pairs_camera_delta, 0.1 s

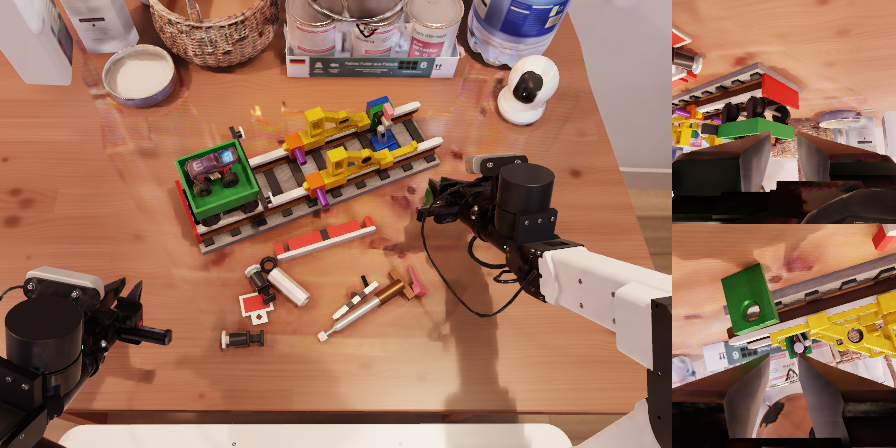R 154 -59 818, -42 -44 79, -91 14 -40, 20. L -258 80 682, 13 -45 88, -98 -18 6, 20. Camera 784, 3 -44 -90

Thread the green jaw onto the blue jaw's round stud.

R: position x=-13 y=-14 z=+1 rotation rx=-9.6 ry=+2.0 rz=+6.7 grip=-1 | L: position x=+0 y=+0 z=+0 grip=+1
